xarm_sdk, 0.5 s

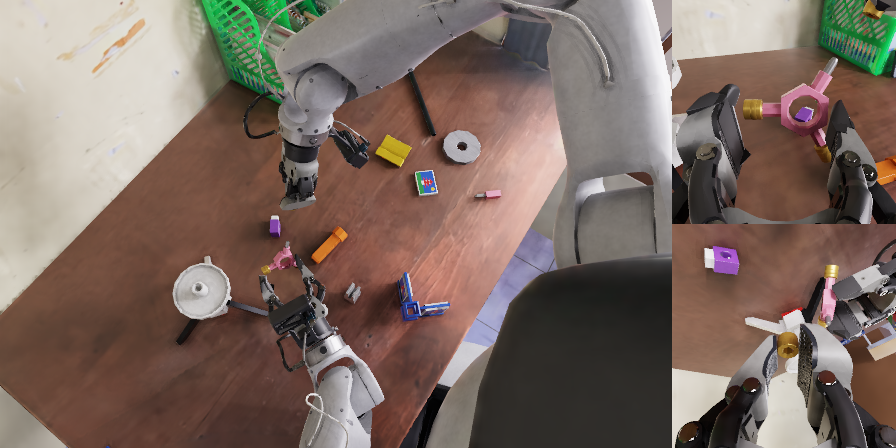R 406 -291 185, 3 40 -92, -67 69 28, 15. L 396 -185 119, 76 -64 9, -65 -76 7, 59. Camera 229 -14 903, 12 -34 -93, -94 -34 0
right.set_servo_cartesian([406.2, -291.3, 184.7, 163.0, 16.7, -140.6])
right.set_gripper_position(104)
left.set_servo_cartesian([395.8, -184.8, 118.9, 37.6, -83.3, 102.0])
left.set_gripper_position(415)

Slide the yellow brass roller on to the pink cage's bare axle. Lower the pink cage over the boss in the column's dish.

right.set_servo_cartesian([392.0, -239.2, 167.4, 153.3, 23.2, -143.3])
right.set_gripper_position(0)
left.set_servo_cartesian([395.8, -184.8, 118.7, 37.7, -83.3, 102.0])
left.set_gripper_position(132)
